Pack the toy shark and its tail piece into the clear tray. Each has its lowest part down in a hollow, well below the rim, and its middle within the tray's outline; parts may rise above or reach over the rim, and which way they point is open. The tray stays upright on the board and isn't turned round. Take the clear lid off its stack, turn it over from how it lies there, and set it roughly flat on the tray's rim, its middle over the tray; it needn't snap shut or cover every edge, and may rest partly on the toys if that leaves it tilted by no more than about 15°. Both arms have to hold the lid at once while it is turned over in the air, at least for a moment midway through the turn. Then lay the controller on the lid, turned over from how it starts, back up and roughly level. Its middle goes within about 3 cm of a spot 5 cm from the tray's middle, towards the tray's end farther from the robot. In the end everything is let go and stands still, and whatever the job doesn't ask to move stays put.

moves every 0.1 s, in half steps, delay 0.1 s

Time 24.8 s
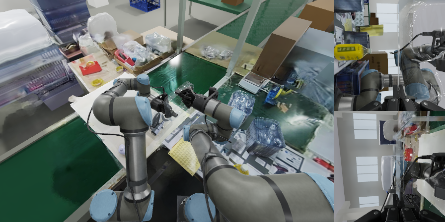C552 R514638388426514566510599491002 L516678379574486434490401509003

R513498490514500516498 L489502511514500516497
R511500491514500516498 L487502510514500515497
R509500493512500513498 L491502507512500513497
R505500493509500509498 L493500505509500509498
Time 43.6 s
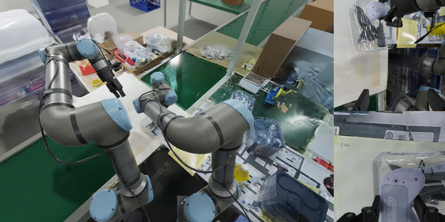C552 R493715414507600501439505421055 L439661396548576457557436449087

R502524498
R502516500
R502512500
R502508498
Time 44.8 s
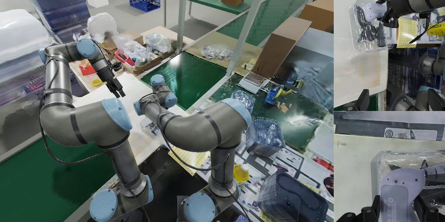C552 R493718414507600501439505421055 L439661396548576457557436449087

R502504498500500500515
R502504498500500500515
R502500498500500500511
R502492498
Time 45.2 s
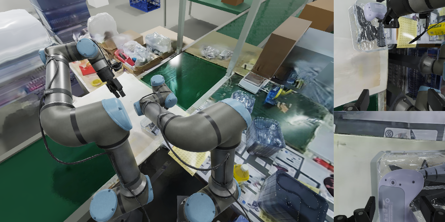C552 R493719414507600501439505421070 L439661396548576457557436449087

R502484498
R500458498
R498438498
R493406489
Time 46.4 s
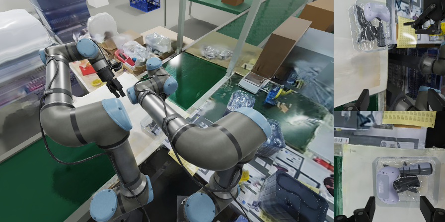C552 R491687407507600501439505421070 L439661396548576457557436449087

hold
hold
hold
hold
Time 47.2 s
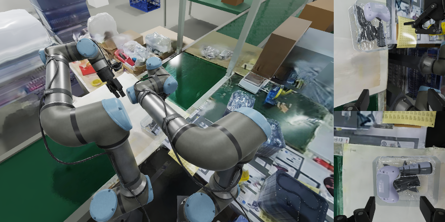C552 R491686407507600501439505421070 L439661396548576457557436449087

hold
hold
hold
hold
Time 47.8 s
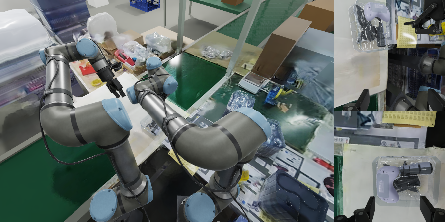C552 R491686407507600501439505421070 L439661396548576457557436449087

done
